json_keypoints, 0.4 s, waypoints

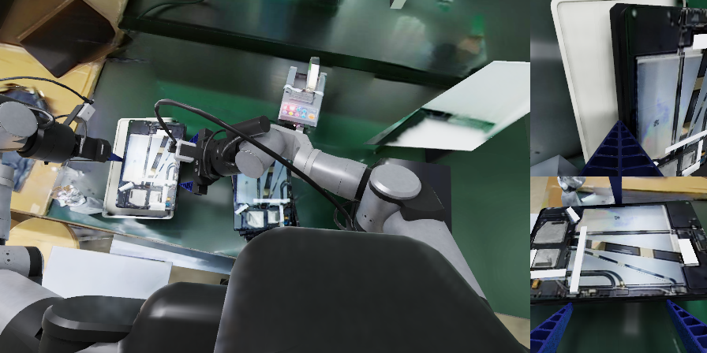R 344 259 109, 0 81 -59, 100 1 1, 103. L 347 434 114, 15 -37 -92, -5 -93 36, 0. Camera 134 27 895, 24 2 -97, 7 -100 0
{"right": {"points": [344.1, 162.7, 180.0, 282.0, 258.8, 108.5, 405.3, 260.1, 109.5]}, "left": {"points": [329.3, 477.4, 224.4, 346.7, 424.2, 117.8, 347.8, 442.8, 110.6]}}

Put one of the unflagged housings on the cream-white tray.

{"right": {"points": [340.8, 171.2, 174.0, 278.8, 269.6, 105.5, 402.2, 270.5, 106.3]}, "left": {"points": [331.7, 471.4, 210.9, 348.3, 414.8, 105.9, 349.6, 433.2, 98.1]}}
